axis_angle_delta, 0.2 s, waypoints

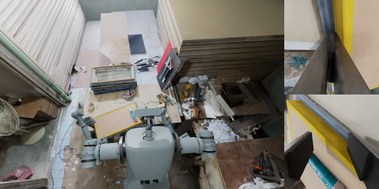R 425 42 51, 39 53 -76, -54 -53 -65, 50. L 310 550 34, -8 -25 -97, 16 -96 23, 0. Camera -104 47 1375, 50 -3 -87, -7 -100 -1

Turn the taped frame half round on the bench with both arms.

right position: -1.5 0.0 0.1; rotation: 0.63 0.78 0.01 0.6; gripper: 5.1
left position: 1.4 0.1 0.0; rotation: 0.40 -0.41 -0.82 2.4
